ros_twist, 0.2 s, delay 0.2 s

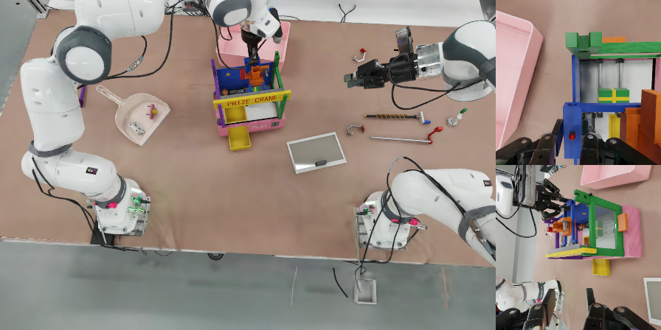R 318 -283 399, 7 83 -56, 14 -56 -82, 36. L 507 27 259, 4 -2 -100, -98 -22 -3, 20. Camera -207 10 1090, 32 1 -95, 5 -100 1

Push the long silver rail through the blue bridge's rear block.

right_twist: {linear: {x: 0.000, y: 0.000, z: 0.000}, angular: {x: 0.00, y: 0.00, z: 0.00}}
right_gripper: {position: 0.035}
left_twist: {linear: {x: -0.004, y: 0.001, z: 0.004}, angular: {x: -0.02, y: 0.00, z: 0.00}}
left_gripper: {position: 0.000}
